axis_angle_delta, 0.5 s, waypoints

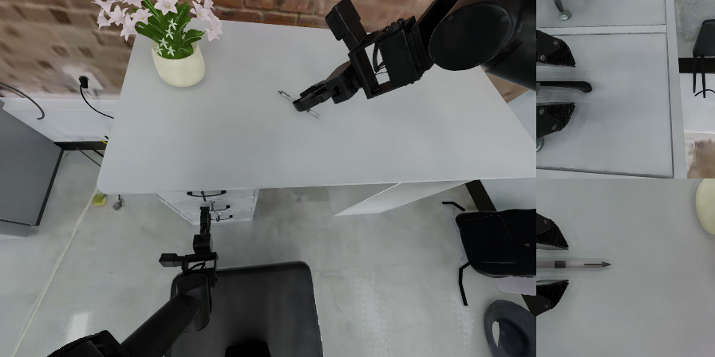R 536 -172 17, 38 44 -82, 75 -66 0, 7. L 337 134 -370, 93 0 -38, 38 0 93, 9. Camera 146 5 413, 38 -15 -91, -9 -99 12

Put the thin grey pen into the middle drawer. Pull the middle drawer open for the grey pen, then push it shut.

right position: -4.1 2.2 5.7; rotation: -0.43 0.27 -0.86 0.3; gripper: 0.0
left position: -5.9 -0.1 0.0; rotation: -0.34 0.19 -0.92 0.4; gripper: 0.0
